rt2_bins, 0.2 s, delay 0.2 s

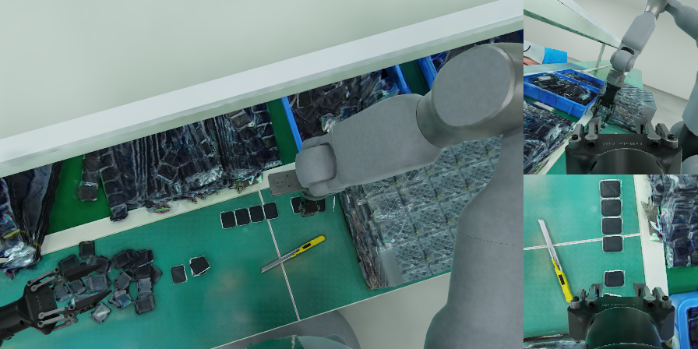R 360 -129 48, 5 6 -100, 100 -3 5, 50. L 249 261 283, 23 -96 -16, -91 -27 32, 51. Camera 145 5 1157, 25 -5 -97, -21 -98 0

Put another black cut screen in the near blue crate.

0 127 127 125 129 130 128 126 128 128 128 128 128 128 126
